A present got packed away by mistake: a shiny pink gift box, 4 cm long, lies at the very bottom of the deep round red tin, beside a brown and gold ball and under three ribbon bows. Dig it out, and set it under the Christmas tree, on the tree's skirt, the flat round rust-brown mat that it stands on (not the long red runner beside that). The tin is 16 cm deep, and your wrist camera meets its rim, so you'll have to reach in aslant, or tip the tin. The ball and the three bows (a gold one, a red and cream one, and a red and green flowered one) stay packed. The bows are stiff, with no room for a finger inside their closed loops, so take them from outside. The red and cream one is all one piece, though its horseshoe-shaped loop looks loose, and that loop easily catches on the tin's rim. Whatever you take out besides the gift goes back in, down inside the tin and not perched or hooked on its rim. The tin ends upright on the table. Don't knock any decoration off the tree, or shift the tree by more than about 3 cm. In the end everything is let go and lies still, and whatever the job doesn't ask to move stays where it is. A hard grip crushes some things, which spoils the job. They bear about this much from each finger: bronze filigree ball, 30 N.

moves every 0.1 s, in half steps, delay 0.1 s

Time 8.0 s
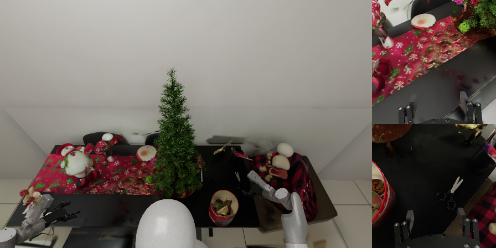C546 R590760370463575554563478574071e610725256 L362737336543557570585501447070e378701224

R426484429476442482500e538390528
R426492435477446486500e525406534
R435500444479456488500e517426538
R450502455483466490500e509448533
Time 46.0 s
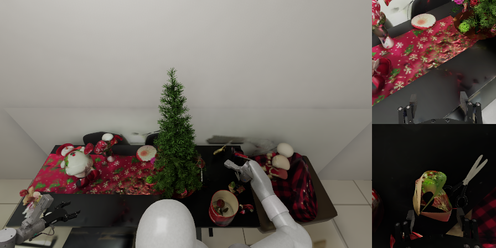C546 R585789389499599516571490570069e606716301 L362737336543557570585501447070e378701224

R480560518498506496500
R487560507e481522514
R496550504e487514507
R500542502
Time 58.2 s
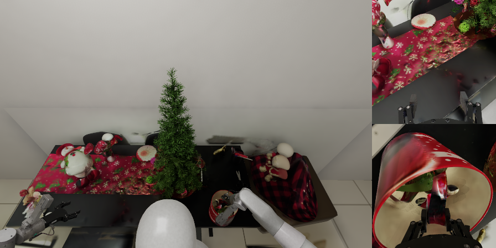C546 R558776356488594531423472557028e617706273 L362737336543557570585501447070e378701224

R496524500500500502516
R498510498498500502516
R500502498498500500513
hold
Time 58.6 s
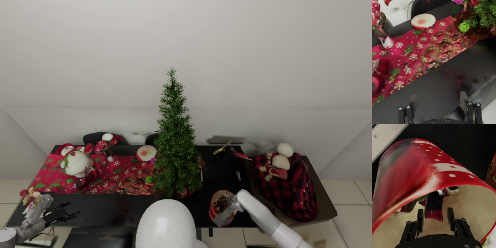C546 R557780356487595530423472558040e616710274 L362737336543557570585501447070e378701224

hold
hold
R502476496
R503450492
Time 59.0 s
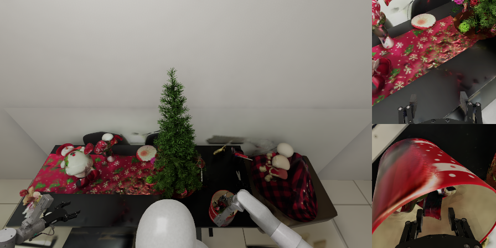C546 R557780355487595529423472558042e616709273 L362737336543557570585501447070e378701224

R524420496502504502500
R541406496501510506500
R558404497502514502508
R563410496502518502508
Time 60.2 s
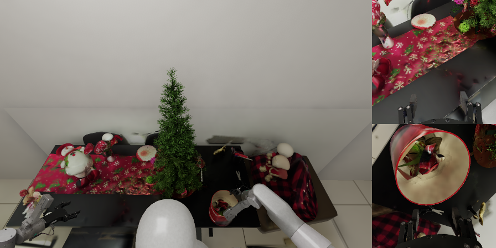C546 R567752352487593534434467567055e615673261 L362737336543557570585501447070e378701224

hold
hold
hold
hold
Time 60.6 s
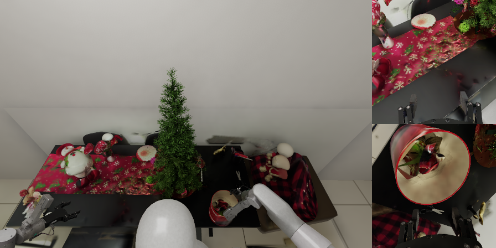C546 R568752352487593534434467567055e615673261 L362737336543557570585501447070e378701224

hold
hold
hold
hold
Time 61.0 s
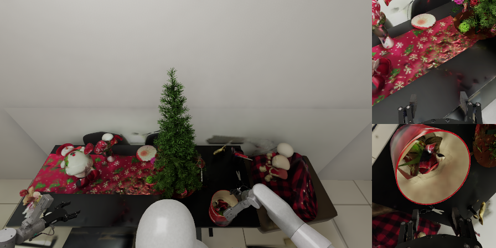C546 R568752352487593534434467567055e615673261 L362737336543557570585501447070e378701224

done
